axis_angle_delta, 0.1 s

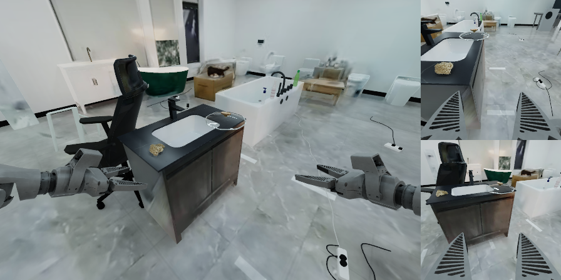R 513 -344 149, 80 40 -46, 45 -89 0, 109. L 508 308 124, 62 -55 -56, -66 -75 0, 119. Base. Camera 48 26 592, 84 0 -54, 0 -100 0

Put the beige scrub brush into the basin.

right position: 0.0 0.0 0.0; gripper: 10.9
left position: 0.0 0.0 0.0; rotation: 0.63 0.78 0.05 0.1
base: 0.7 -0.7 0.6
